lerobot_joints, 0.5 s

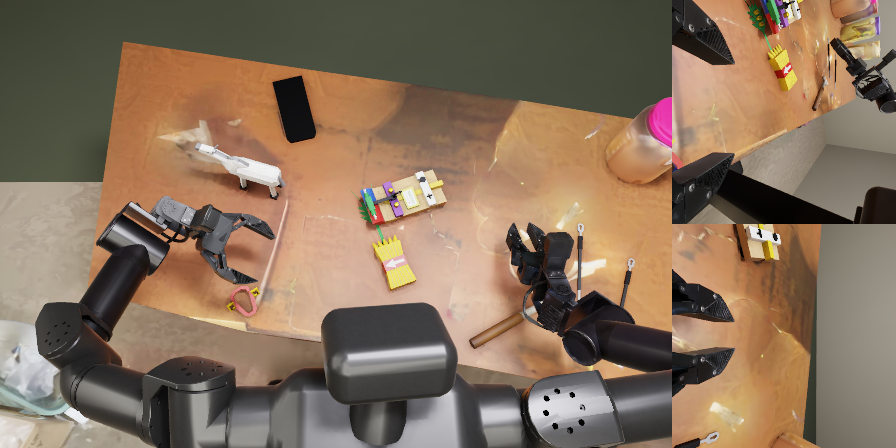R joints -85 -83 146 -114 -78 -31 -32, 415 -392 93, 83 0 -56, 0 -100 0, 32. L joints -30 58 -49 -80 30 -22 -82, 331 192 129, -30 -81 -50, -94 35 0, 99. Camera 13 58 1315, 32 -1 -95, -1 -100 1
{"right_j1.pos": -85.4, "right_j2.pos": -82.7, "right_j3.pos": 146.1, "right_j4.pos": -113.7, "right_j5.pos": -78.3, "right_j6.pos": -31.4, "right_j7.pos": -31.9, "right_grip.pos": 31, "left_j1.pos": -29.8, "left_j2.pos": 57.8, "left_j3.pos": -49.2, "left_j4.pos": -79.5, "left_j5.pos": 30.4, "left_j6.pos": -22.2, "left_j7.pos": -82.1, "left_grip.pos": 96}

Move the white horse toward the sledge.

{"right_j1.pos": -83.8, "right_j2.pos": -84.0, "right_j3.pos": 147.0, "right_j4.pos": -110.5, "right_j5.pos": -78.8, "right_j6.pos": -34.8, "right_j7.pos": -29.2, "right_grip.pos": 31, "left_j1.pos": -29.8, "left_j2.pos": 57.8, "left_j3.pos": -49.2, "left_j4.pos": -79.5, "left_j5.pos": 30.4, "left_j6.pos": -22.2, "left_j7.pos": -82.1, "left_grip.pos": 97}
